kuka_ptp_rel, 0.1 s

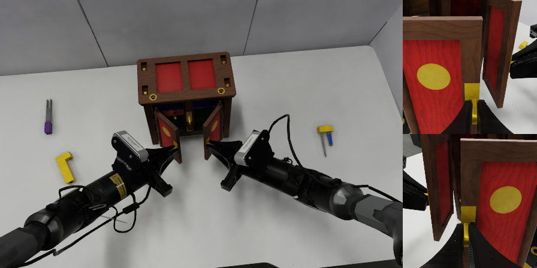R joints 22 111 -42 -43 -50 25, 369 -43 143, 55 78 -29, 79 -60 -13, 4. L joints -21 106 -42 45 -45 -30, 367 49 141, 54 -75 -38, -77 -63 14, 4. Camera 156 6 760, 37 -4 -93, -9 -100 1

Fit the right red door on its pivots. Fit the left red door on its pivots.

R: PTP_REL {A1 -0.31, A2 0.18, A3 -0.56, A4 -0.60, A5 0.19, A6 0.50}
R: GRIP(0.0)
L: PTP_REL {A1 0.05, A2 0.10, A3 -0.48, A4 0.30, A5 0.23, A6 -0.37}
L: GRIP(0.0)
